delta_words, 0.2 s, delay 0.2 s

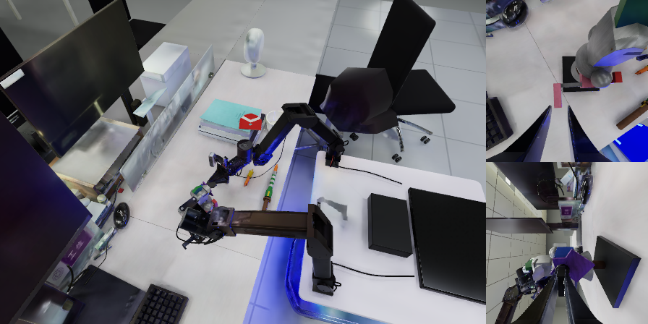R -121 901 610, -75 0 -66, -1 100 0, 10. L -141 866 402, -34 85 41, 73 -3 68, 24. Camera 1023, 0 79 62, 100 0 0

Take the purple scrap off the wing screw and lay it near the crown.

R right 3 near 2 tipaway 28 tipleft 25 close 10 L right 0 open 1
